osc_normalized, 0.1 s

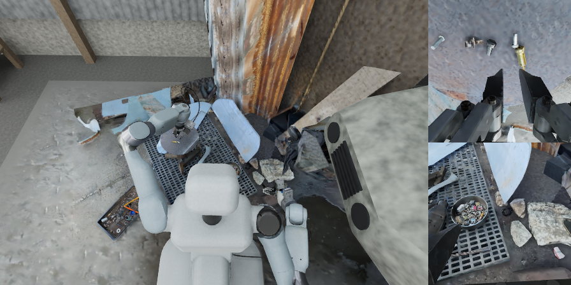R 300 -338 358, 78 20 -58, 25 -97 0, 101. L 604 245 369, 11 24 -97, -91 41 0, 17. Camera -199 -7 1617, 52 0 -86, 1 -100 0

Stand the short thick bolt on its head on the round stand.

[0.000, 0.000, 0.000, 0.000, 0.000, 0.000, -1.00, 0.039, -0.014, -0.032, 0.029, -0.019, -0.102, 0.66]
